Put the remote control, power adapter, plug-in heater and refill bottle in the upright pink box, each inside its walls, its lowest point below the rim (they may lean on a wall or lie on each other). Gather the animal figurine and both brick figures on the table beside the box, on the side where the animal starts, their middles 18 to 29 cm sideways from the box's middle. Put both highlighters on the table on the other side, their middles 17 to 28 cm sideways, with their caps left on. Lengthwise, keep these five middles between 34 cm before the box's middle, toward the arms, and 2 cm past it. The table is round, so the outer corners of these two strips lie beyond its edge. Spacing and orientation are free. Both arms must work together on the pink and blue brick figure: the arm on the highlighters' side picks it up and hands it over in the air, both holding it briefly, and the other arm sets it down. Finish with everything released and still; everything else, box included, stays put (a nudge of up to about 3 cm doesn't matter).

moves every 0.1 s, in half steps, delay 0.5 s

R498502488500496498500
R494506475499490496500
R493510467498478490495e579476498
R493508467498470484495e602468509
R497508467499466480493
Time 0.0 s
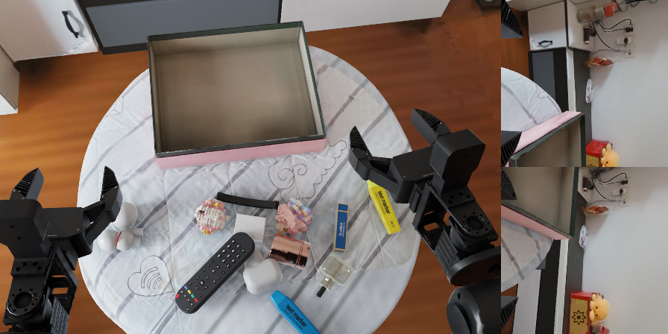C567 R546661344469528591595502532094e585651206 L433663324495530595600501504095e446652181

R493506467499466482495
R496506469499468482494
R495508469499466482495
R495508469499466482493
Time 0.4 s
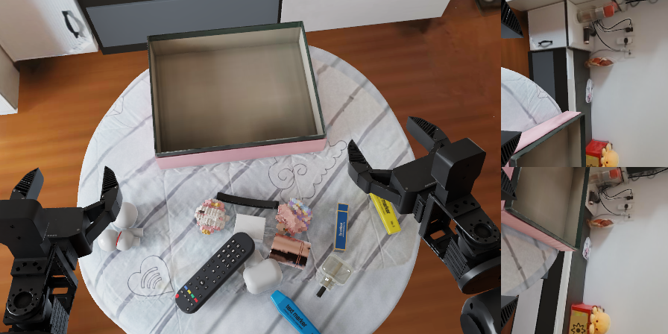C567 R544662339460531586590498543093e593649205 L433663324495530595600501504095e446652181

R496510469497466481495
R496508469497466481493
R496508471499468482495
R496508471499468482494
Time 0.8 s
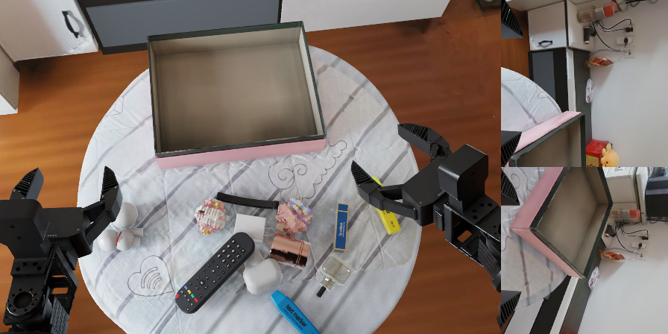C567 R542663332444538574576487564086e609642208 L433663324495530595600501504095e446652181

R495508469499466482500
R494508471499466482494
R495510469496466483495
R495510469496466483493
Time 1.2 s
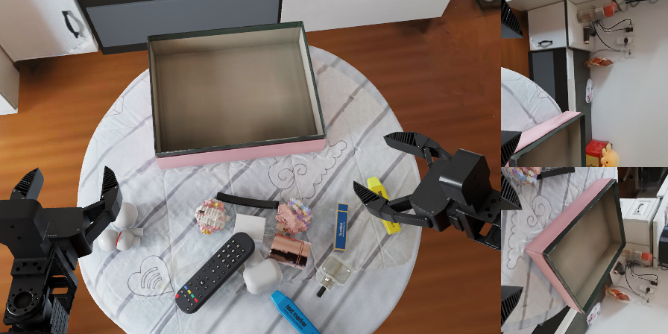C567 R540665325433547557555480581078e620634214 L433663324495530595600501504095e446652181

R494510471499466482495
R492508471499466482493
R493508469499466482495
R495508469499466482495
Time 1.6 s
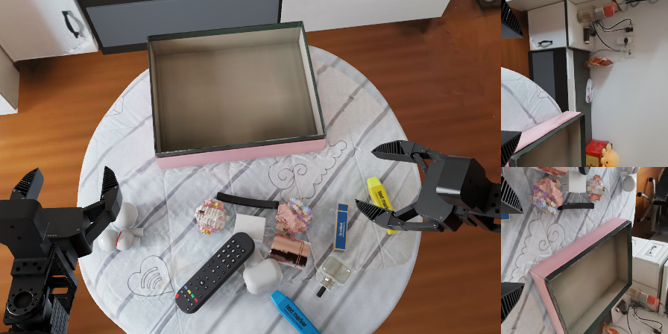C567 R539667318427557539530476592072e628627221 L433663324495530595600501504095e446652181

R495508469498466484500
R494508471498466484500
R494508471497466481500
R492508471497466481500
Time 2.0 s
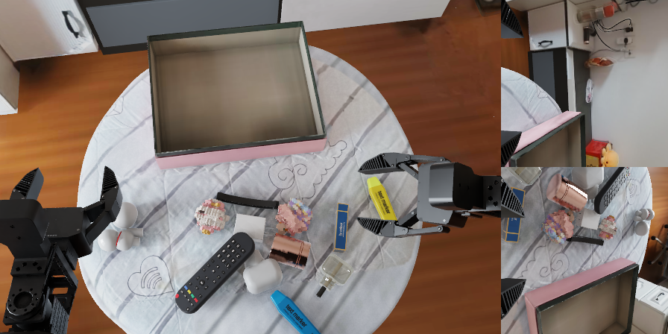C567 R537668311428567519503476597065e633620230 L433663324495530595600501504095e446652181

R492506473498466484500
R490506470498466484500
R490506470498466484500
R490506470498466486500
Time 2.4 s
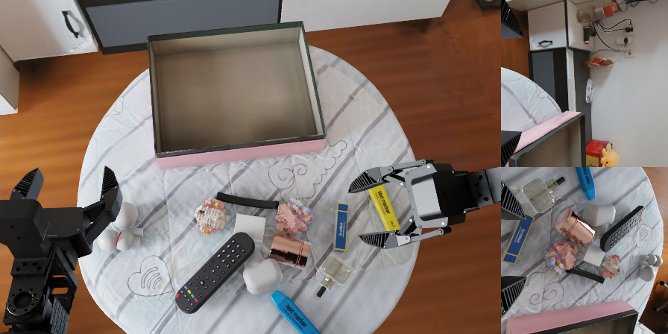C567 R536670304435576500476479595061e634616240 L433663324495530595600501504095e446652181

R492506471498466484500
R492506471498466484500
R490506474498470486500
R492504483499480492500
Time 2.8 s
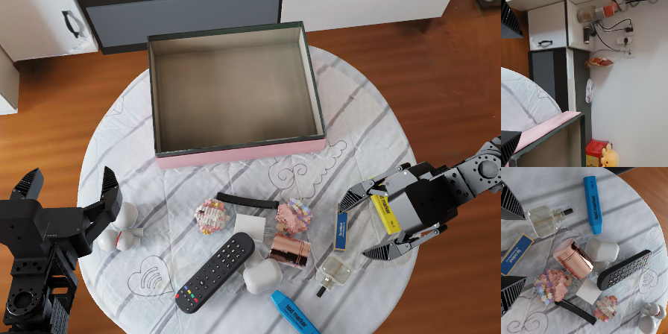C567 R535672297448584484450485586061e630617248 L433663324495530595600501504095e446652181

R494504485499486494500e493492523
R498504488499488494500e496486524
R498504488499488494500
R500504488499490494500
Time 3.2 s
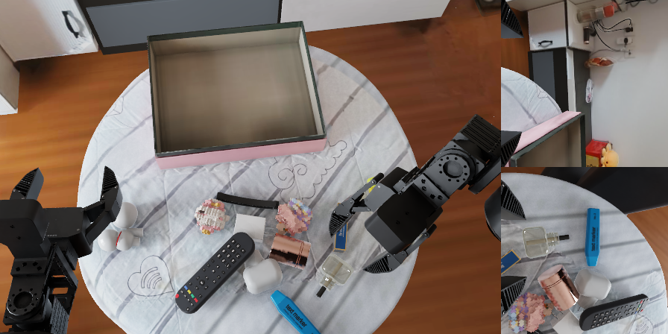C567 R534673291464589472430494571061e625620255 L433663324495530595600501504095e446652181

R496504487500494498500
R496502487e504484511
R498502488500498500500e506478513
R503500494
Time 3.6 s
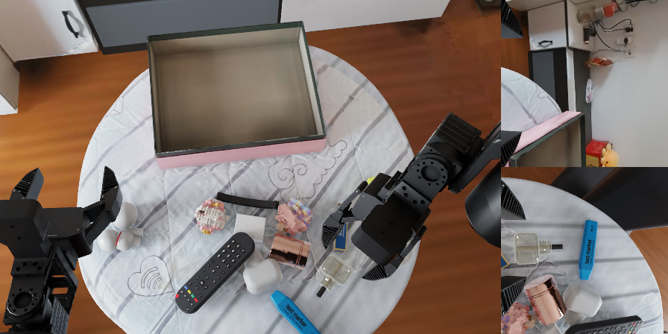C567 R533674288471590468422498563061e623620259 L433663324495530595600501504095e446652181

R500500498
hold
hold
R498510502
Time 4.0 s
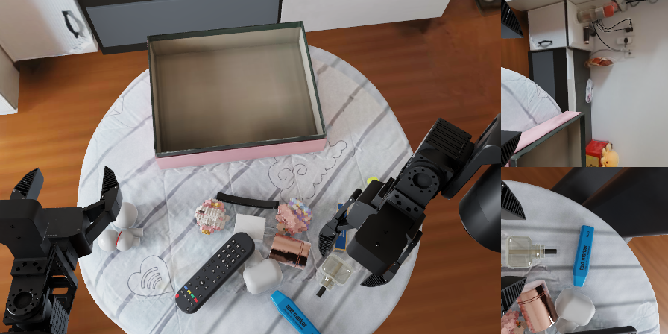C567 R532675285474590466420499560061e623619261 L433663324495530595600501504095e446652181

R495518505
R495528505
R497534504498500498500
R498524500e497496510
R498520500e499492510
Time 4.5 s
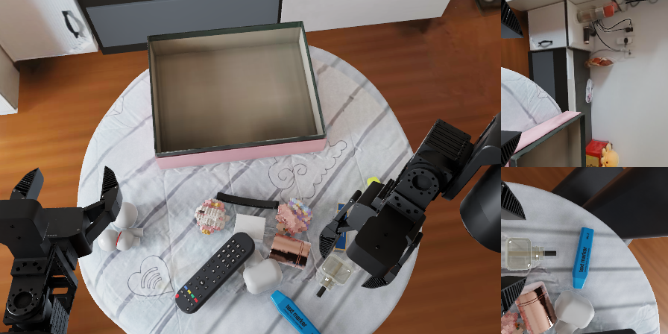C567 R532675285474591466420499560061e623618261 L433663324495530595600501504095e446652181

R504520503
R502520500
R500516498
R500516498
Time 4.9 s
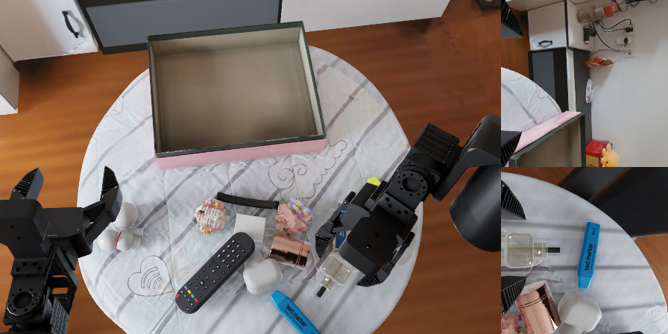C567 R531680286475591466420500560061e621620262 L433663324495530595600501504095e446652181

R500516498
R500512498
R500510498
R500512500
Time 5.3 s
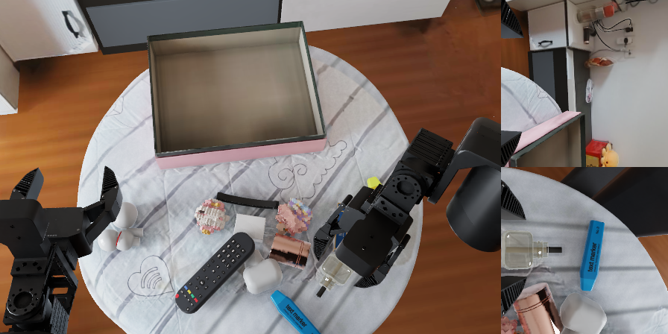C567 R532684286475591466420500560061e621619263 L433663324495530595600501504095e446652181

R500510498500500500460
R500504498500500500460e501492506
R500502498500498500460e501492506
R502504498500500500462
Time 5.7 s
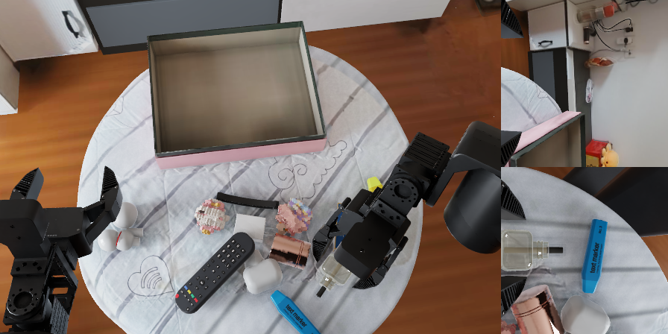C567 R532686286475591466420500560061e621620263 L433663324495530595600501504095e446652181

R502504498500500500462
R502504498500500500462
R502504498
R502504498
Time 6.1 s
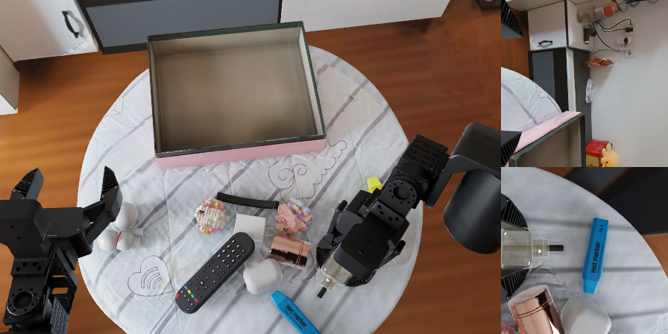C567 R531687286475591466420500559039e621620263 L433663324495530595600501504095e446652181

R502504498
R502504498
hold
hold
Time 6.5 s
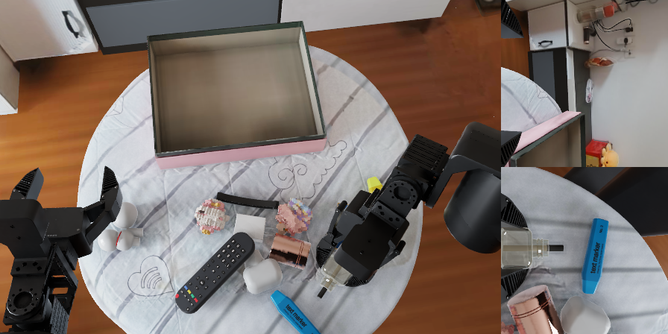C567 R531687286475591466419499559039e621619263 L433663324495530595600501504095e446652181

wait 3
R502494498
R502482498
R499456506 Le466492495
R494434515 Le456490494
R493430521
R489440531502506500490 L502504498
R488446543502512500490 Le474492496
R482458554502516500490e488484529 Le468492497
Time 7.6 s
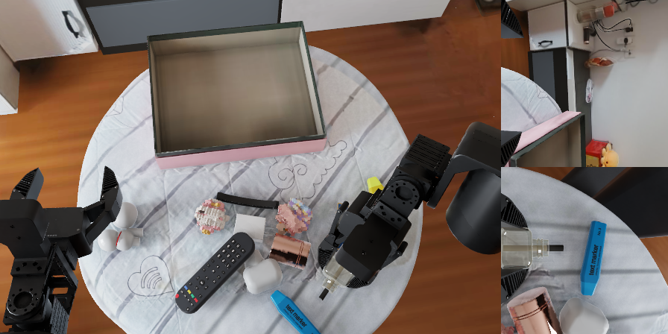C567 R532685286475590465419501559039e621618263 L433663324495530595600501505095e446652181

R481470562502520500490e485484530
R480484564500522500490
R480490564500522500490
R480494564500522500490 Le480494499
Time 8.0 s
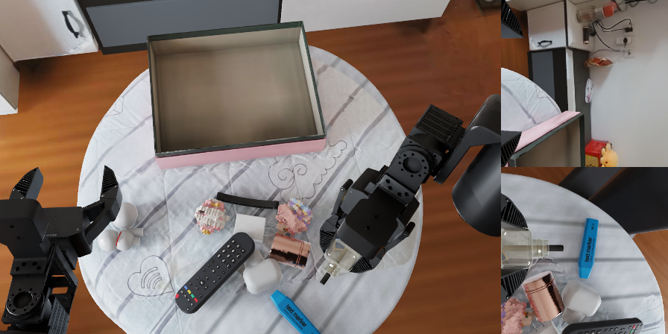C567 R531674289475591466421501561039e621616266 L433663324496530595600501504095e441651181

R480494566502522502490 Le476492498
R480496566502522502490
R480496568500522500490e474492528
R480494568500522500490e471488530
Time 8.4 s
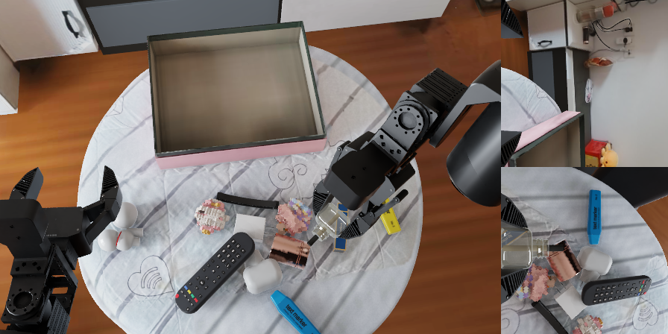C567 R527668302470591470431501572039e617614272 L433663324496530595600501504095e437650180

R482496566500522500490
R481498562500522500490
R480498564500522500490 Le486496500
R480496564500522500490 Le486496500
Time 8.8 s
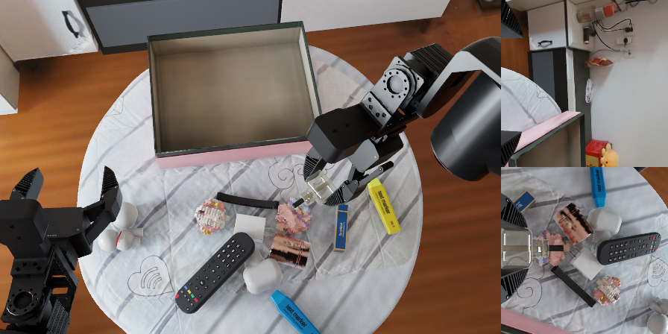C567 R523668315465591476443500582039e612616276 L433663324495530595600501504095e434649180

R480496566500522500490
R480496566502522500490
R480496566502524500490
R480496564500522500490 L511502494498502502500
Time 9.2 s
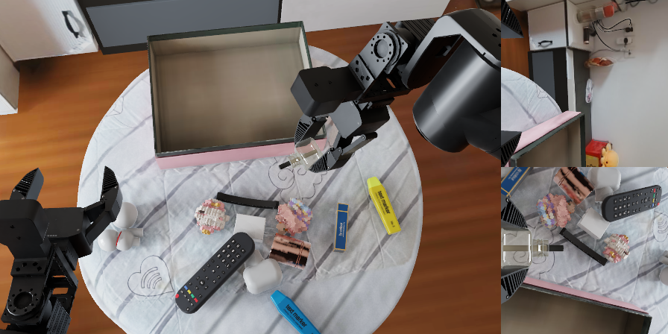C567 R519667328462591481457501590039e605615281 L433663324495530595600501505095e434649180

R480496564500522500490 L520502485496504501500
R482496566500522500490 L538502473485512506494
R480496564500522500490 L550504465476518509494
R482502566500524500490 L554498464476522511489
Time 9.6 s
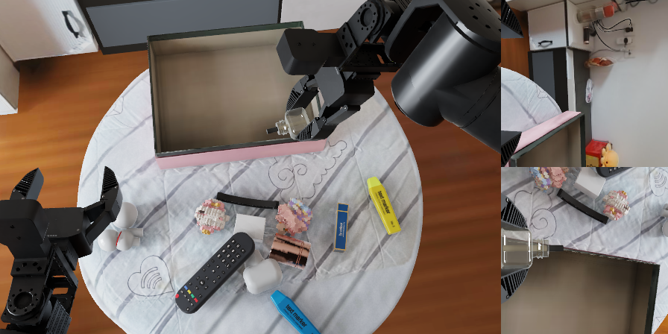C567 R515667342460591488473500596039e597615286 L433663324495530595600501504095e432649180

R480506564500522500490 L552496465474524512492
R485520558500522500490 L552496465474524512489
R486530555500520502490 L553492469476524511492
R490542539500514502490 L553494467474524510490
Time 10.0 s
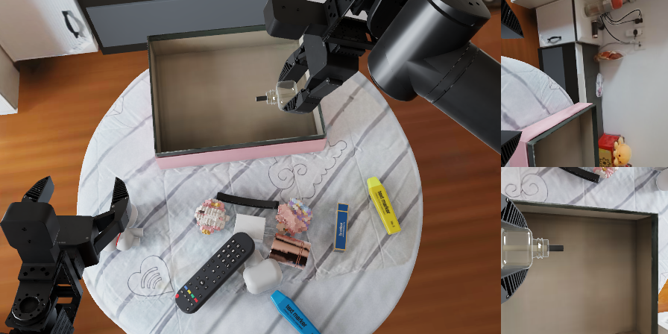C567 R511667354459591495488500599039e587614290 L438665319500539592600504499093e430648180

R492546527500508500490 L551492469474524512492
R496544516 L553492471476524513490e444480607
R497542510 L552492473476524511492
R499534506 L546502462468526513492e397426624
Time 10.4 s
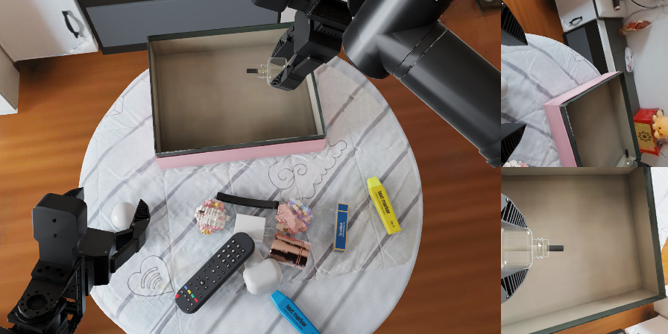C567 R508671367458591502504500600039e576612293 L449668311511558581598509481081e423647186

R500530500 L552502451461530516495e401408639
R500524498 L552500447457532518500e405392650
R498520498 L549504443454532522500e423384652
R496510499498500502518 L538508445456528524500e451390642
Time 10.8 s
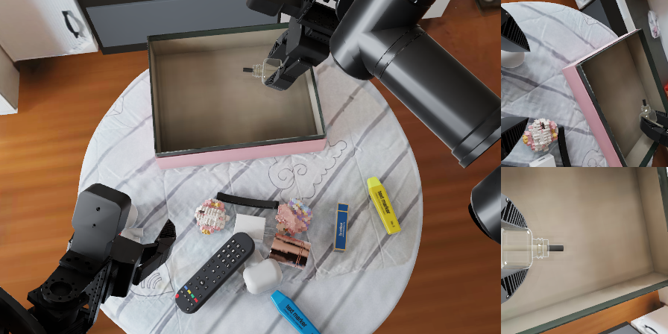C567 R506680372458591504509500600039e568612294 L460668304518572567593510464071e419647202

R498504498498500502518 L531510456462526523500e480406622
R498500500500500500516e505490505 L528506476475520517500
R498498500500500500507e507490505 L531502482482516512500
R504488503 L529502484487512506500
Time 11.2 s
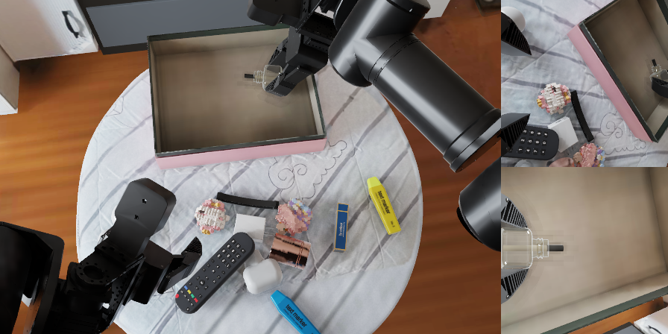C567 R507685373459591504509500600039e566613293 L472669297525583550585507447065e407636220

R498480500 L524502485491510505500e502462539
R496456499 L518502488496506501500e494460527
R496442501 L509498495
R495440503 L507498495
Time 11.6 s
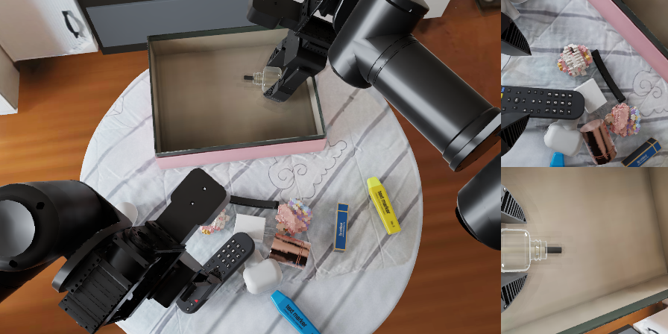C567 R506687372458591503509501600055e565612294 L479670288520595525574502433065e403621241

R496462501 L507498497
R498470502 L504498499e492468513
R498472500 L504498501e490462515
R498470502 L497496504
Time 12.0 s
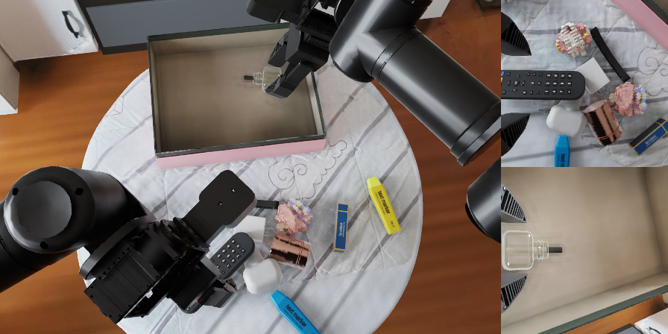C567 R507681372459591503509501600055e568611294 L484671285519597518571499429065e404615249

R498476500
R498480500
R498482500 Le497482508
R498480500 Le495480507
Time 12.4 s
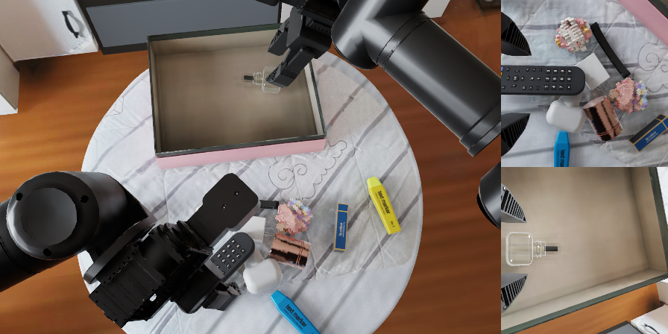C567 R506674372459591503509501600055e570609295 L485671284519597517571499429065e403612249

R500480500
R498484500
R498492500
R498496500
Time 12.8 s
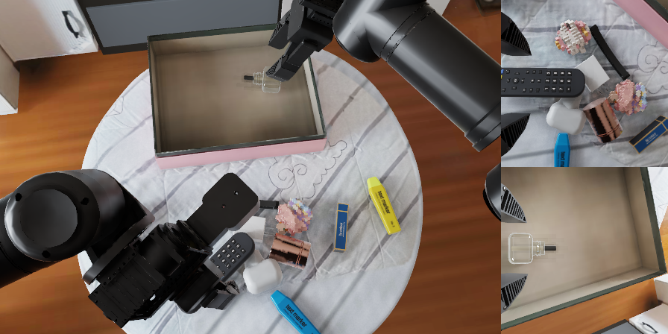C567 R506670373458591503509500600055e571607296 L485671284519597518570499429065e402610250

Re504490503
Re504490503
R502498502
hold
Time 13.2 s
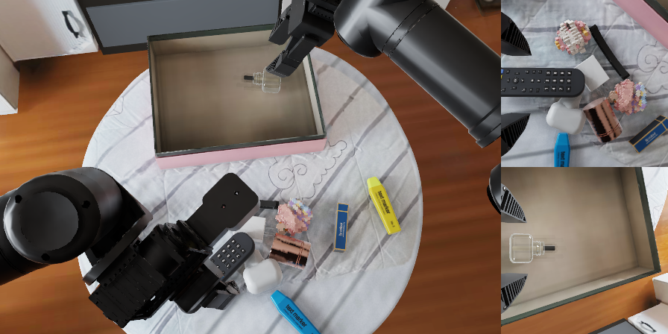C567 R506667373458591504509500600055e571606296 L485671284519597518570500429065e402607251

hold
L500512502
L499524504
L500540502500498502500
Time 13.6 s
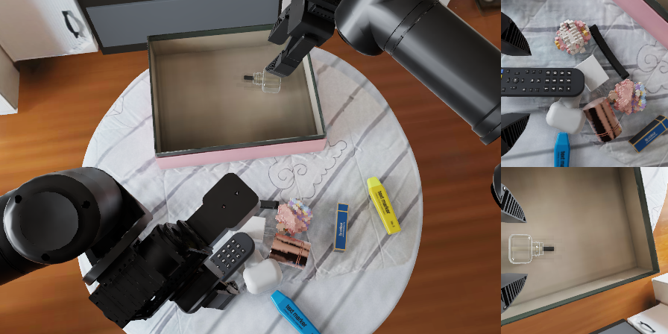C567 R506667372458591503509500600055e572605296 L485671284519597518570500429065e402608251

L500544500
L503532494
L501528496498498500500
L502528498
L502524498
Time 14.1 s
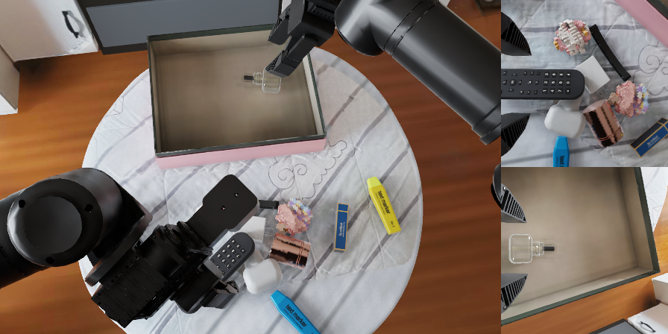C567 R506667372458591503509500600055e572605296 L484674285518596519570501429065e402609250

L502520498
L502518500
L502516498
L502512498
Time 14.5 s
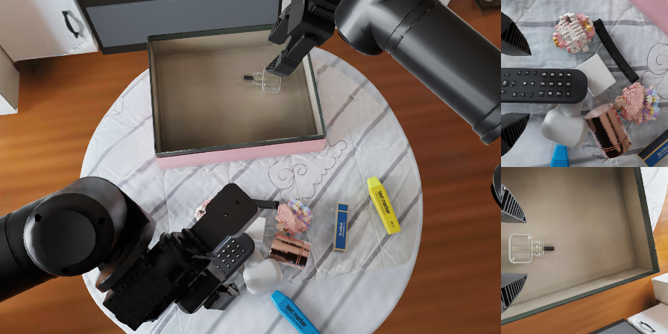C567 R506667372458591503509500600055e572605297 L484681285518597519571501430065e403613249

L500514498
L500514500
L500510498498500500460
L502504500498500500460
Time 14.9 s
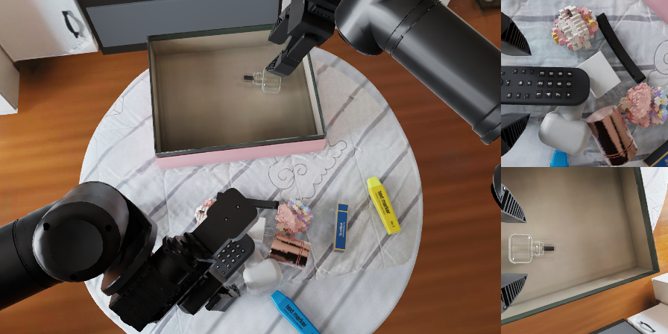C567 R506667372458591503509500600055e572605297 L484685285518597519571501430065e403615248

L502502500500500500460
L502502500500500500460
L500502500500500500460
L500502500500500500460
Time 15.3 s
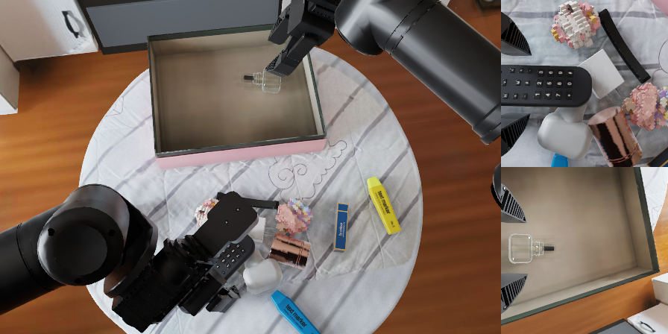C567 R506667372458591503509500600055e572605297 L484687285518597519571500430061e404616247

L502492498
L502482498
L501454508
L498434516
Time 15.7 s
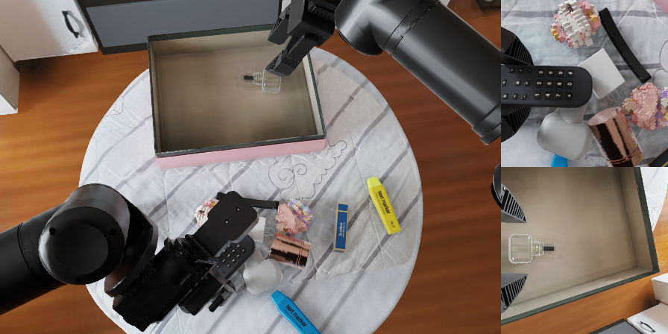C567 R506667372458591503509500600055e572605297 L484687285518597518571500430041e404616247

L497436520
L495446532
L494448542504498503490
R510498489 L491456557508496503490
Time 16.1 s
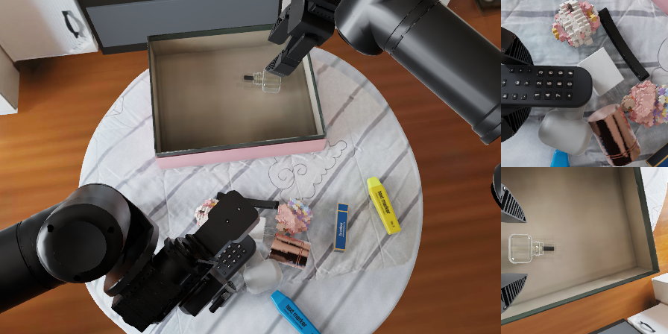C567 R506667372458591503509500600055e572605297 L485685285518597518571499430041e404615248

R517498480 L493468562508496503490
R528498464500504498500 L493480564506496503490
R534496450498506498500 L495488564506496503490
R535494444498508498500 L492494566506494503490
